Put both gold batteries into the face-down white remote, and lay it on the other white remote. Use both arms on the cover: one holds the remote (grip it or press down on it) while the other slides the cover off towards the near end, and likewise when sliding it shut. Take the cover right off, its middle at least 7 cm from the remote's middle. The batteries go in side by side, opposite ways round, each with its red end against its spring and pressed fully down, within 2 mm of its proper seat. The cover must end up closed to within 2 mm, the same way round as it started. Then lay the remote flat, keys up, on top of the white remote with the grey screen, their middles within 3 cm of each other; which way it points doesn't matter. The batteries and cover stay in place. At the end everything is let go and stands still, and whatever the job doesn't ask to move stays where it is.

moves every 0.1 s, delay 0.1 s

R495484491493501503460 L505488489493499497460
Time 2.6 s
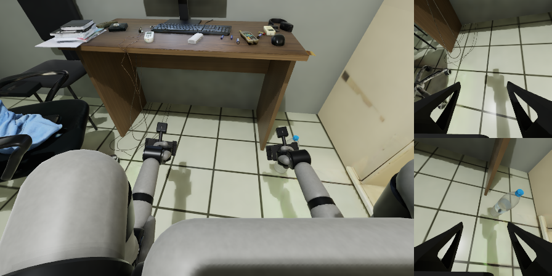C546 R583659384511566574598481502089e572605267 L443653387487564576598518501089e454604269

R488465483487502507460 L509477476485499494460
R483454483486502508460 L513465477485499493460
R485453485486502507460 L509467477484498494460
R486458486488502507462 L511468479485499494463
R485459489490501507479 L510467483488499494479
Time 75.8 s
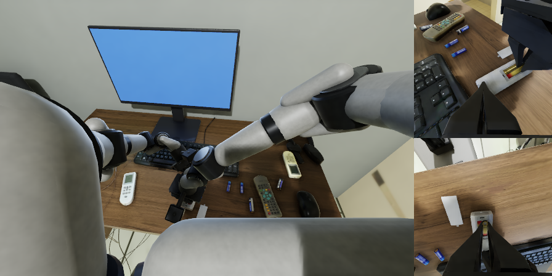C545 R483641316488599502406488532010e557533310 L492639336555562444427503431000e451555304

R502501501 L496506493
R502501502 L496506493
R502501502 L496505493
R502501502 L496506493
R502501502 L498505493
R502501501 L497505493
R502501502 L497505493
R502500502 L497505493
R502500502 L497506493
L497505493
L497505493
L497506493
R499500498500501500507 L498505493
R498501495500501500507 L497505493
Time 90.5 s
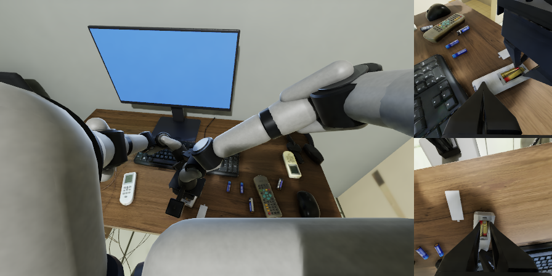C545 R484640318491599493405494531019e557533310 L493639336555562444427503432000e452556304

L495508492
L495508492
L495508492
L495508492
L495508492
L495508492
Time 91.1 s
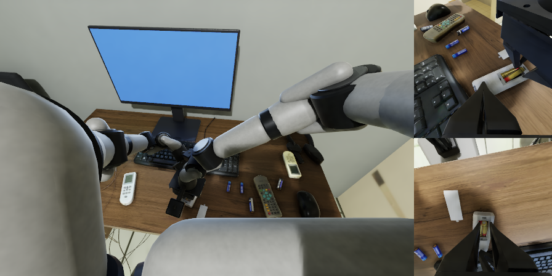C545 R484640318491599494405493531019e557533310 L493639336555562444427503432000e452556304

L495508492
L495508492
L495508492
L495508492
L495508492
L495508492
R500500500500500500487 L495508492
R500499500500500500487 L495508492
L495508492
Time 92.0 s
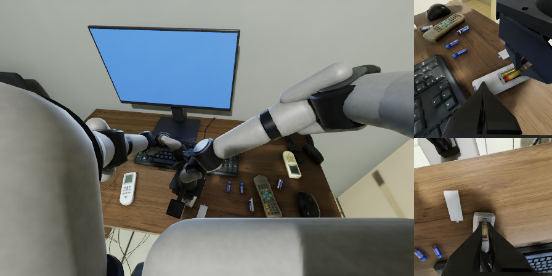C545 R484640318491599494405493530010e557533310 L493639336555562444427503432000e452556304

L495508492
R499498501500503501500 L495508492
R498497501500505502500 L495508492
R497497503500508504500 L495508492
R498498503500510504500 L495508492
R499498504500509503500 L495508492
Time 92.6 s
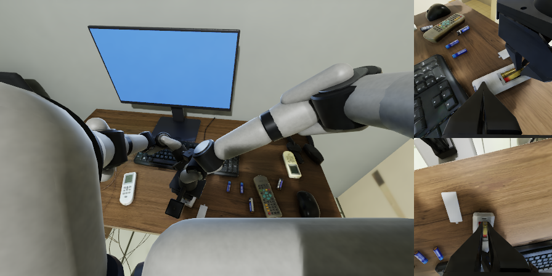C545 R483640318488599495408490537009e558534310 L493639336555562444427504432000e452556304

R500498504500507503500 L495508492
R502498507500505502500 L495508492
R503498509500503500500 L495508492
R503498509 L495508492
R503498509 L495508492
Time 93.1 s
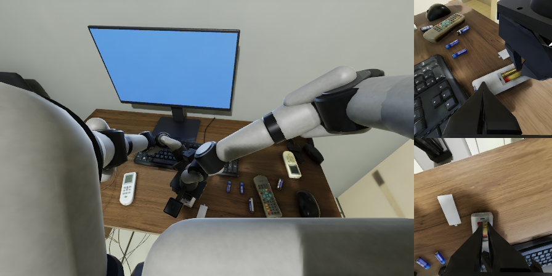C545 R483640319485599495409488541009e559535310 L493639336555562444427504432000e452556304

R503498509 L495508492
R503498508 L495508492
R503498508 L495508492
R503498508 L495508492
R503498508 L495508492
R502499506 L495508492
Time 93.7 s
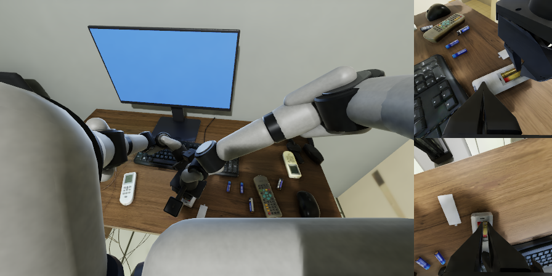C545 R483640319485599494410488542009e559535310 L493639336555562444427504432000e452556304

R502499504 L495508492
R502499504 L495508492
R501499503 L495508492
R502499503 L495508492
R502499503 L495508492
R501499503 L495508492
R501500503 L495508492
R501500503 L495508492
R501500502 L495508492
R501500502 L495508492
R501500502 L495508491
L495508491
L495508491
L495508491
R500501498502501499500 L495508491
R499502496503502499500 L494508491
R499502494 L494510489498501502500e499505498
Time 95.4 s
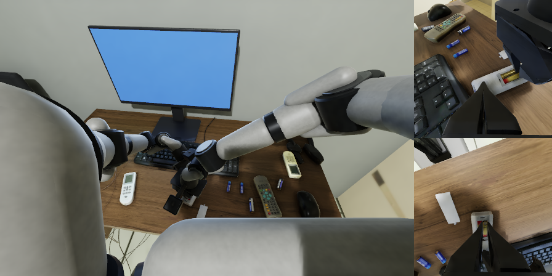C545 R484640322486599498412488546009e559535310 L494639336556562444427504431000e452556304

R495501489501498500500 L494508491
R495501489503498499500 L494508491
R495502489504497498500 L494508491498501502500
R496502489503496498500 L493508491498501502500
R496502489503496499500 L494508491498501502500
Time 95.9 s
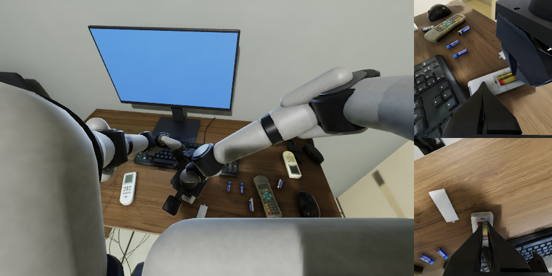C545 R484641322489599504412488546009e557535310 L494639336556561444427504432000e452556304

R495502489504497499500 L494508491498501502500
R495501489502497499500 L494508491498501502500
R496501489500497500500 L494508491498501502500
R496501489499496501500 L494508491498501502500
R496501489499496501500 L493508491498501502500
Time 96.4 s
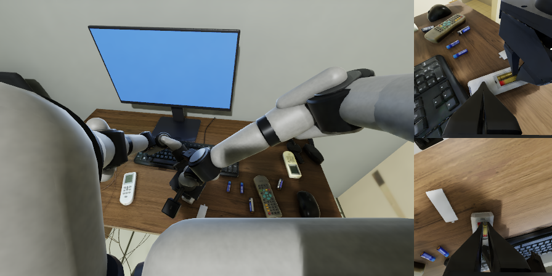C545 R484641322491599508412488546009e556535310 L494639336556561444427505432000e452556304

R496501489499497501500 L493508491498501502500
R496501489499497500500 L494508491498501502500
R498502491 L494508491498501502500
R498501493 L494508491497501502500
R499500495 L493508491497501502500
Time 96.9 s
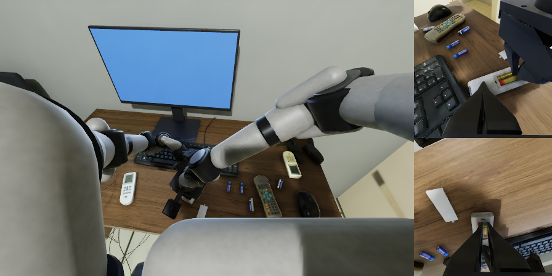C545 R484641322491599509411488544009e555534310 L494639336556561444427505432000e452556304

R499500496 L494508491498501503500
R499500496 L494508491498500503500
R499500496 L494508491498500502500
R499500497 L494508492497500502500
R499500497 L494508491497501502500
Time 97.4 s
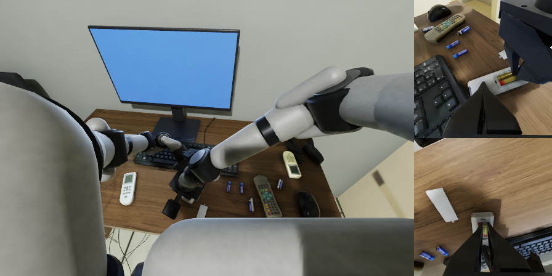C545 R484641322491599509411488544009e555534310 L494639336556561444427505432000e452556304

R499500497 L494508491498501502500
R499500497 L494508492498500502500
R499500498 L494508492498500502500
R499500498 L494508491498500502500
R499500498 L494508492498500502500
L494508491498501503500
L494508492498501502500
L494508491498501503500
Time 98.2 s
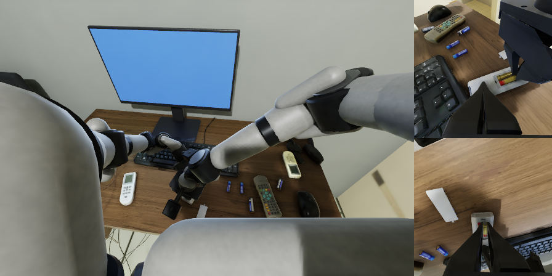C545 R484641322491599509411488544009e555534310 L494639336556561444427505432000e452556304

L494508492498500503500
R499499500499500501508 L494508492498500503500
R499499501499501501508 L494508492497500502500
R499498501499501500506 L494509491497501502500
R498498501 L494509492498500502500
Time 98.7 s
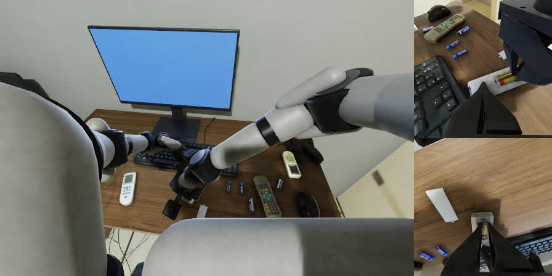C545 R484641322491599509411487544012e555534310 L493639336556561444427505432000e452556304

R499496501 L495508492498500503500
R500493501 L494508492498500503500
R499490501 L494508492498500502500
R499488501499501498500 L494509492498500502500
R502490509499503495500 L495508492498500502500
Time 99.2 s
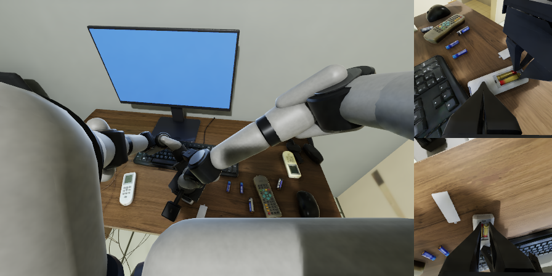C545 R483640318491599506410490543015e555533310 L493639336556561444427505432000e452556304

R504491518501504492500 L495508492498500502500
R504492520501504492500 L494508492498500502500
R503493520502505493500 L494508492498500502500
R502494517502504497500 L494508492497500502500
R501495514502503499500 L494508492498500502500
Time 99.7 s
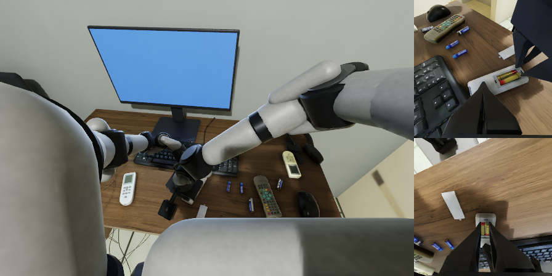C545 R484639319502600503410500544015e552532310 L493639336556561444427505432000e452556304

R503495515502503500500 L494508492498500502500
R503495514503503500500 L494508492498500503500
R502495514503503500500 L494508492498500503500
R503495515502503499500 L494508492498501502500
R502496511502503500500 L494508492497501502500
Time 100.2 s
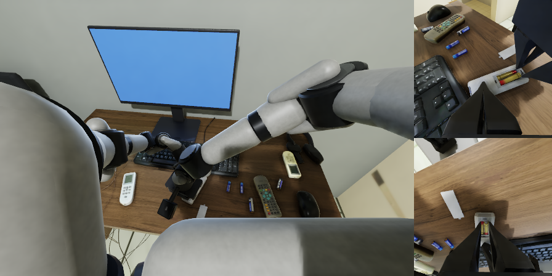C545 R483638321502600504411500545015e551532310 L493639336556561444427505432000e452556304

R502498507 L494508492498500502500
R502499503 L495508492498500503500
L494508492498500503500
L494508492497500503500
L494508492497500502500
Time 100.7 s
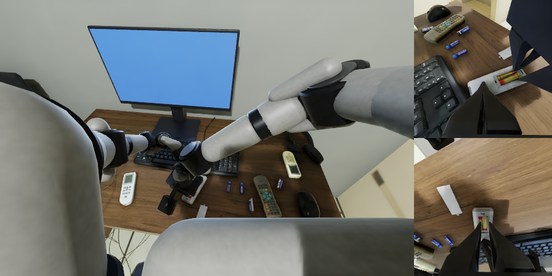C545 R484638322502600505411500546015e551531310 L493639336556561444427505432000e452556304

L494508492498500502500
L494508492498500502500
L494508492498500503500
R501502501500500500485 L494508492498500503500
R502504501500499500485 L494508492497500503500
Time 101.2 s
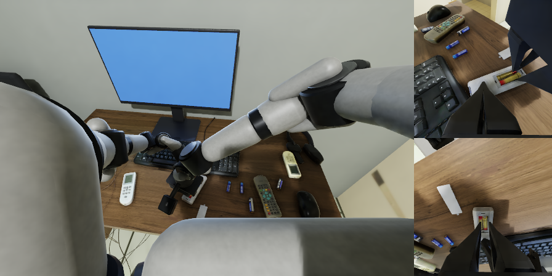C545 R484638323502600505411500546004e551531310 L493639336556561444427505432000e452556304

R501505500 L494508492497500502500
R501505502 L494508492497500502500
R501506500 L494508492498500502500
R500508498 L494508492498500503500
R501509498 L494508492498500503500
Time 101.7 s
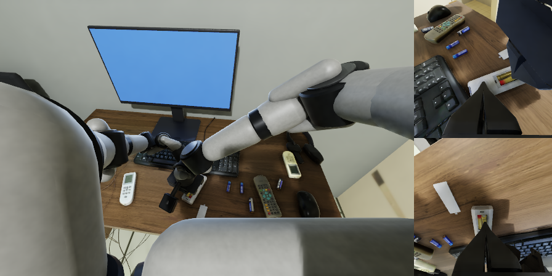C545 R485639324502600505412499548000e552532310 L493639336556561444427505432000e452556304

R502509498 L494508492498500502500
R502507495 L494508492497500502500
R503507494 L494508492497500502500
R503506494 L494508492498500502500
R501504496 L494508492498500503500
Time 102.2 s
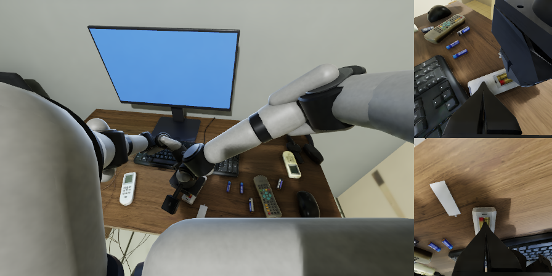C545 R486641324502600505412499548000e552534310 L493639336556561444427505432000e452556304

R501503496 L494508492498500503500
R501503496 L494508492498501503500
R501503497 L494508492497501502500
R500503496 L494508492497500502500
R501503497 L494508492498500502500
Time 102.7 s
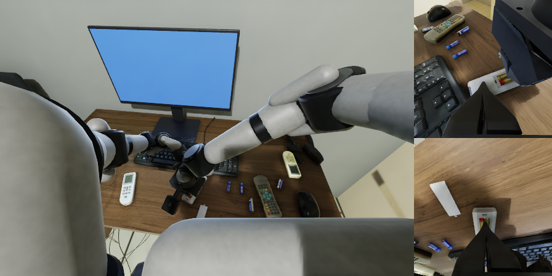C545 R486641324502600505412499547000e552534310 L493639336556561444427504432000e452556304

R501503497 L494508492
R501502497 L494508492498500503500
R501502496 L494508492498500503500
R501502497 L494508492498500502500
R501503497 L494508492498500502500
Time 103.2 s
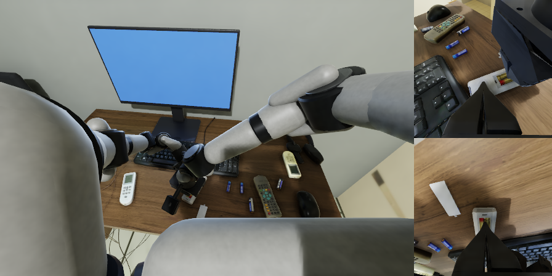C545 R486642324502600506412499547000e552533310 L493639336556561444427504432000e452556304

R501502497 L494508492498500502500
R501491496 L494508492498500502500
R501479495500498500500 L494508492498500502500
R506480483499495501500 L494508492498500502500
R514488477498494500500 L494508492498500502500
R515493474498494501500 L494508492498500502500
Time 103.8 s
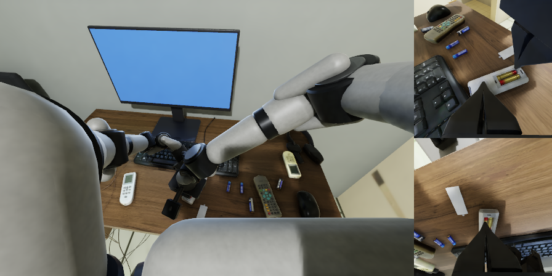C545 R487636317501600504409499540000e554529310 L493639336556561444427505432000e452556304

R510496485499497500500 L494508492498500502500
R507497490499498500500 L494508492498500502500
R506498488499497500500 L494508492498500502500
R507499486499496500500 L494508492498500502500
R506499487499497500500 L494509491498500502500
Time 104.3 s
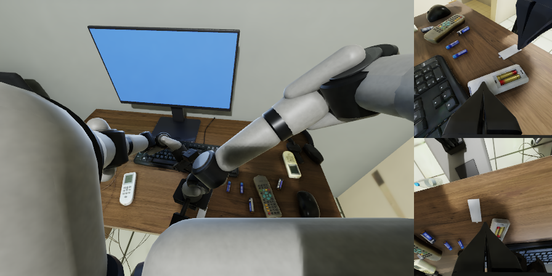C545 R492637307501600501406500534000e557526309 L493639336556561444427505432000e452556304

R504497492 L494508491498500502500
R504498494500498500500 L494508492498500502500
R504498496 L494509492497501503500
R503498496501498501500 L494508492498500502500
R502498495 L494508492498500502500
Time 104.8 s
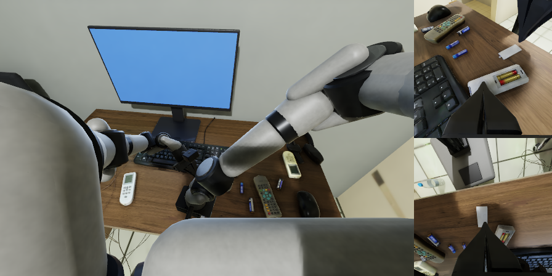C545 R493637303500600500405500531000e558526309 L493639336556561444427504432000e452556304

R503498495500499500500 L494508492498500502500
R502498499 L494508492498500503500
R501498501 L494508492498500502500
R501498502 L494508492498501502500
R501498502 L494508492498500502500
